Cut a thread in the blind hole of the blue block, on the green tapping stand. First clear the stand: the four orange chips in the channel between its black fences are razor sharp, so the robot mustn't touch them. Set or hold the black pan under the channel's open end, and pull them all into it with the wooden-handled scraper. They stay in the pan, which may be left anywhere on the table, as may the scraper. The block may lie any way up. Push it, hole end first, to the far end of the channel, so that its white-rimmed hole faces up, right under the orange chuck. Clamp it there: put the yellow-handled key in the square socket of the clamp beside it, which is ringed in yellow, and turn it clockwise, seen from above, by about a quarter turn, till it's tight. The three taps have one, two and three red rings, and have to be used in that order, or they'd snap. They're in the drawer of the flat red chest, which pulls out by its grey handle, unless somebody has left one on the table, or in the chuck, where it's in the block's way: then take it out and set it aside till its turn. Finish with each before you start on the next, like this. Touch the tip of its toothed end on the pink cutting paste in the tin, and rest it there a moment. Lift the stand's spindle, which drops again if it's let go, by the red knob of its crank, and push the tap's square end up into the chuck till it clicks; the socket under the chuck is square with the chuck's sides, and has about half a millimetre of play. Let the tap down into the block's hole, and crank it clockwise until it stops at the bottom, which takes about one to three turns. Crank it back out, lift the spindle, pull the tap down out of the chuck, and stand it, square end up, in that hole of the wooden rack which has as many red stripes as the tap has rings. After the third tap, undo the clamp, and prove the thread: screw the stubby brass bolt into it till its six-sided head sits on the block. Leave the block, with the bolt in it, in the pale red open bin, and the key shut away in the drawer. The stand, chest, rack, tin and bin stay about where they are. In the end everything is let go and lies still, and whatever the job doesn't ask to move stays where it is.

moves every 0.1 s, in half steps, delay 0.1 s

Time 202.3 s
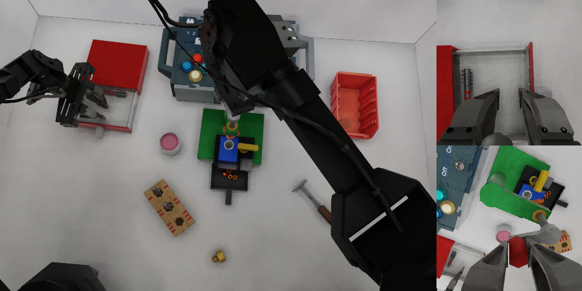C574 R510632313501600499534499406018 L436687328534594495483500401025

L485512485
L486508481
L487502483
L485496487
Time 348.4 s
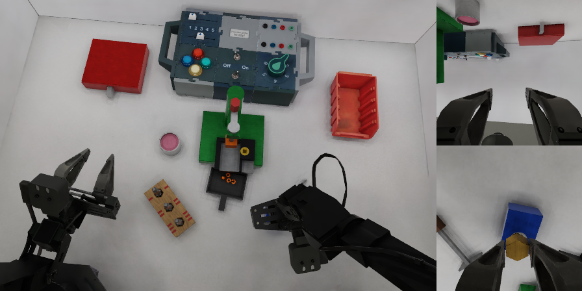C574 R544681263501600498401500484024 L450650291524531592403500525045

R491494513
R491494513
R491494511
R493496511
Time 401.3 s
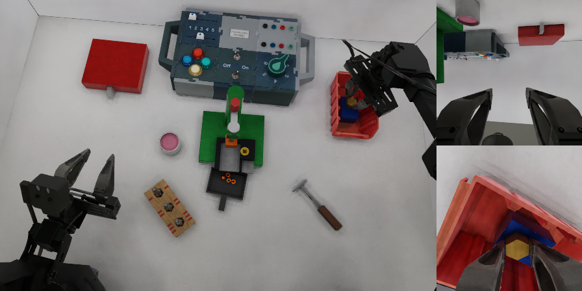C574 R595686335499600498543498410024 L450650291524531592403500525045

R511494509
R511494507
R511494507
R511494507
R511494507504500500515
R511490507504500500515
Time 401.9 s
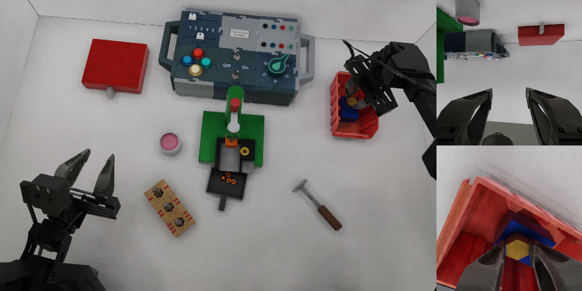C574 R595686335499600498543499410024 L450650291524531592403500525045

R511488507504502498513
R509480509
R511478509
R511470509
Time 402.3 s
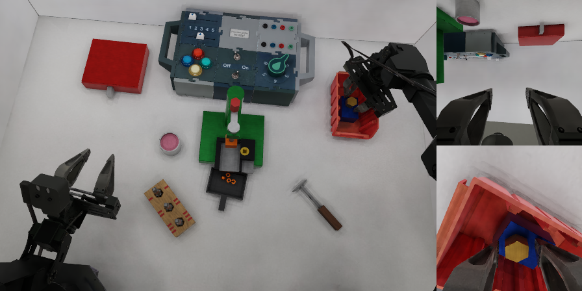C574 R595687335499600497543498410037 L450650291524531592403500525045

R511426509
R511382511
R510350505510500499500
R508340501514500499500
R506350475512500499500
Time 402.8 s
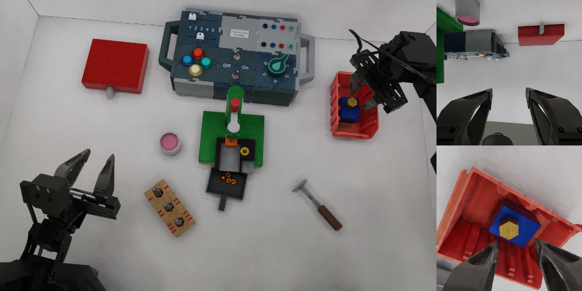C574 R595675332499600495543496410038 L450650291524531592403500525045

R504360448510500499500
R503400462508500497500
R505434486510500499500
R508464501508500499500
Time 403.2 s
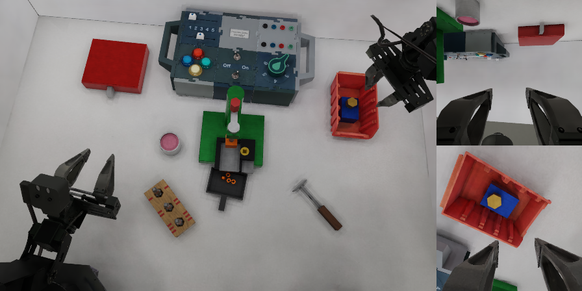C574 R594659325499600496543497410038 L450650291524531592403500525045

R509468507508500499500
R509468507508500497500
R511468509508500497500
R509474507508500497500
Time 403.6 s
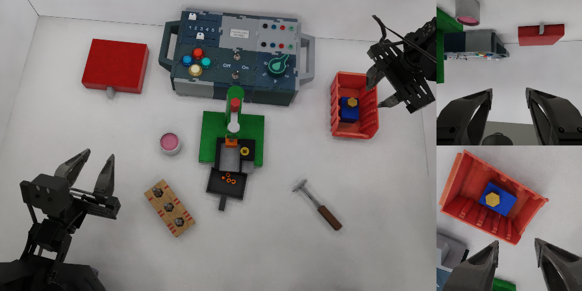C574 R594657325499600497543497410038 L450650291524531592403500525045

R507482507
R504488506
R504496504
R500496504
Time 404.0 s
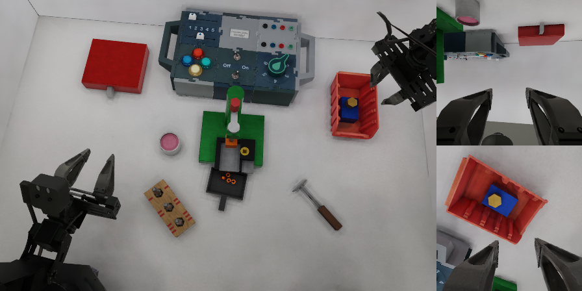C574 R595655325500600499543499410038 L450650291524531592403500525045

hold
hold
hold
hold
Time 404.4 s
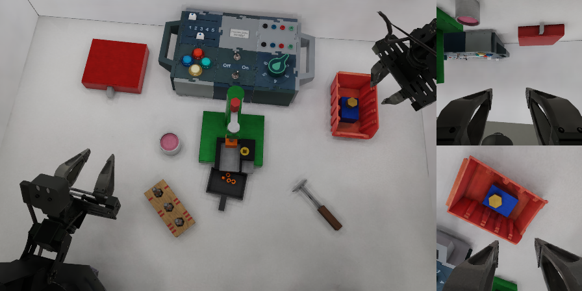C574 R595655326500600499543499410038 L450650291524531592403500525045

hold
hold
hold
hold
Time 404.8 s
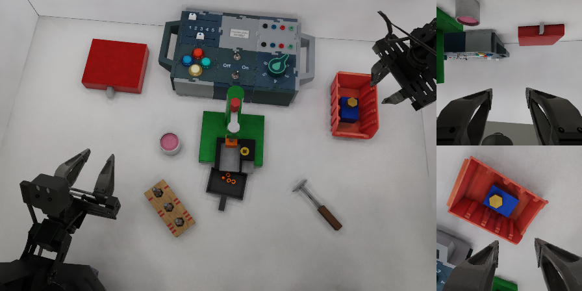C574 R595655326500600500543500410038 L450650291524531592403500525045

hold
hold
hold
hold
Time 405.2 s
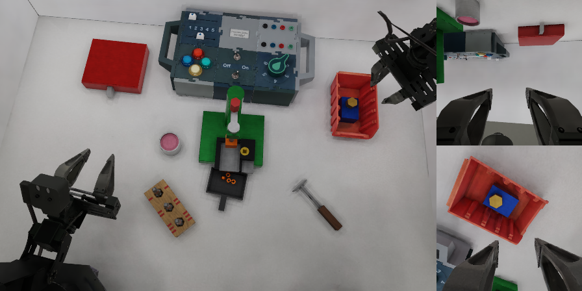C574 R595655326500600500543500410038 L450650291524531592403500525045

hold
hold
hold
hold
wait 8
done
